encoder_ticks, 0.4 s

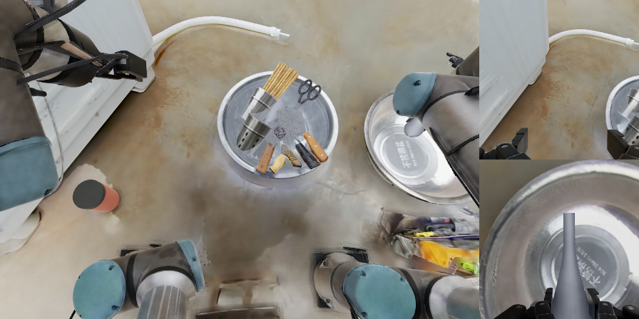R joints -96 -88 -117 -62 82 -146, 430 -505 173, 2 -14 -99, -65 -76 9, 42. L joints -75 -55 -112 -75 84 -168, 381 230 425, 47 2 -88, 4 -100 -1, 88. Camera 94 -3 788, 33 1 -94, 1 -100 -1
958,1044,712,1339,2982,390,42,1197,1420,775,1190,3007,137,88

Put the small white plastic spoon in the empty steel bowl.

752,1003,741,1325,3073,170,2,1197,1420,775,1190,3007,137,88
